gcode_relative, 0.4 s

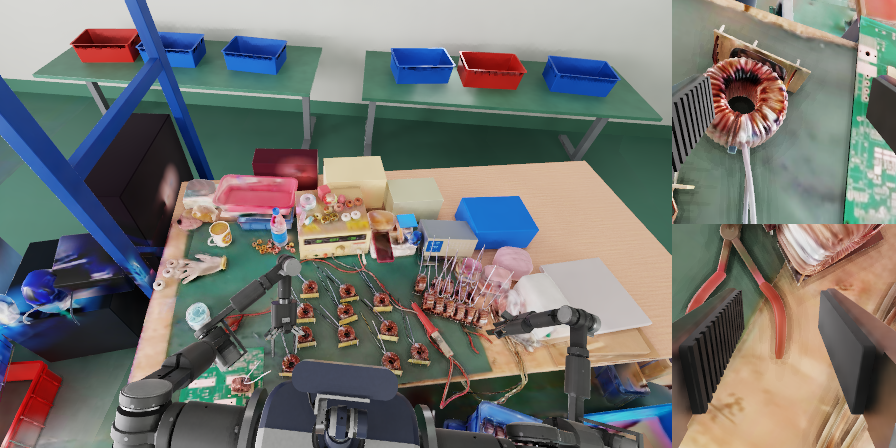R 506 -568 86, 26 25 -93, 70 -72 0, 39. L 329 207 90, -68 -6 -73, -36 90 26, 73. Camera -114 9 1329, 66 4 -75, 9 -100 3

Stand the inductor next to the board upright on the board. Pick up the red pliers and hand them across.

T1 G91 G1 X0.0 Y0.0 Z0.0 A0.0 B0.0 C0.0 S39.5
T2 G91 G1 X0.5 Y-17.7 Z-11.9 A-11.6 B-5.2 C-12.2 S74.8
